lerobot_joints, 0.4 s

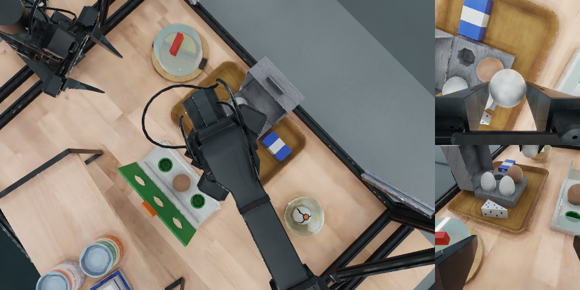R joints 21 13 18 -32 0 0, -78 -257 162, -32 82 -47, 93 36 0, 79. L joints -16 130 122 -83 9 -36, -158 49 123, -14 6 -99, 94 32 -11, 43. Camera -113 39 732, -4 -5 -100, -73 69 0
{"right_j1.pos": 21.3, "right_j2.pos": 13.3, "right_j3.pos": 17.7, "right_j4.pos": -32.3, "right_j5.pos": 0.1, "right_j6.pos": -0.1, "right_grip.pos": 99, "left_j1.pos": -16.0, "left_j2.pos": 130.2, "left_j3.pos": 122.4, "left_j4.pos": -82.9, "left_j5.pos": 8.7, "left_j6.pos": -35.9, "left_grip.pos": 54}

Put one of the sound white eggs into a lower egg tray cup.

{"right_j1.pos": 21.3, "right_j2.pos": 13.3, "right_j3.pos": 17.7, "right_j4.pos": -32.3, "right_j5.pos": 0.1, "right_j6.pos": -0.1, "right_grip.pos": 100, "left_j1.pos": -13.9, "left_j2.pos": 127.5, "left_j3.pos": 118.0, "left_j4.pos": -83.9, "left_j5.pos": 0.0, "left_j6.pos": -1.2, "left_grip.pos": 45}
